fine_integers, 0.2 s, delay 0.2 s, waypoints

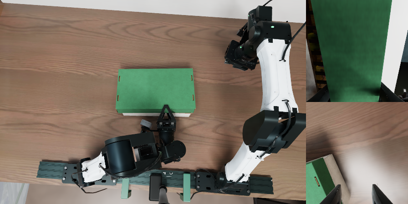R 413 -238 202, 18 12 -98, -30 -94 -17, 31. L 255 -20 92, 100 6 -7, 7 4 100, 42. Camera 10 23 925, 31 1 -95, 6 -100 1
41280,-23754,20159,-29465,4695,-2357,3117,25490,-2002,9161,12037,13256,11886,4245

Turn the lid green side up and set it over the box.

41268,-23682,20068,-29554,4763,-2333,3176,25154,-2326,7886,12279,13093,12138,3556
